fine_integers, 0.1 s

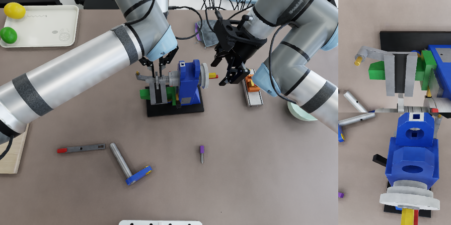R 558 -179 173, -18 36 -92, 97 24 -10, 73. L 553 12 193, -52 -4 -85, 9 -100 -1, 18. Camera 211 -16 774, 34 -2 -94, 0 -100 1
55780,-17909,17297,-17174,-21544,-2379,7267,55274,1207,19314,30074,1474,-8455,1843

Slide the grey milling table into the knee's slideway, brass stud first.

55379,-20803,16656,-14211,-25372,-2795,7190,55274,1207,19314,30076,1484,-8454,1872
